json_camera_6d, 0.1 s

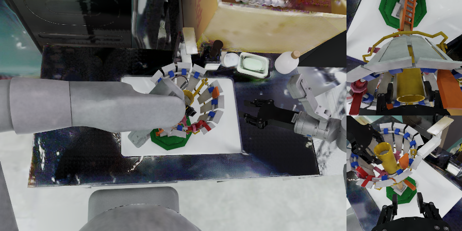R 209 -18 739, -80 -24 55, 52 -73 44, 36. L 27 -39 758, 20 -5 98, -71 -70 11, 59. Camera 881, 15 -30 -94
{"right": {"position": [0.209, -0.018, 0.739], "rotation": [-0.295, -0.635, -0.714, 0.522, -0.733, 0.437], "gripper": 0.036}, "left": {"position": [0.027, -0.039, 0.758], "rotation": [-0.677, 0.715, 0.175, -0.707, -0.698, 0.113], "gripper": 0.059}}

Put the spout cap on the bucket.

{"right": {"position": [0.209, -0.018, 0.739], "rotation": [-0.295, -0.635, -0.714, 0.521, -0.734, 0.437], "gripper": 0.036}, "left": {"position": [0.015, -0.054, 0.723], "rotation": [-0.631, 0.762, 0.145, -0.754, -0.646, 0.117], "gripper": 0.060}}
